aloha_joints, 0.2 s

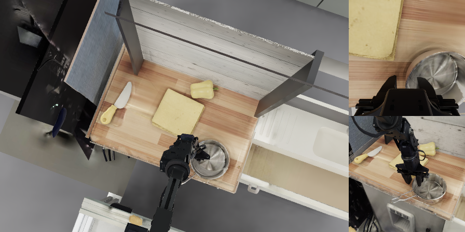R joints 3 14 35 -12 40 6, 276 -9 29, 1 -15 -99, 10 -98 15, 31. Camera 231 23 1005, 12 4 -99, 35 -94 0
[0.055, 0.253, 0.605, -0.206, 0.693, 0.113, 0.55]

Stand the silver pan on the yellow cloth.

[0.053, 0.251, 0.608, -0.206, 0.692, 0.112, 0.00]
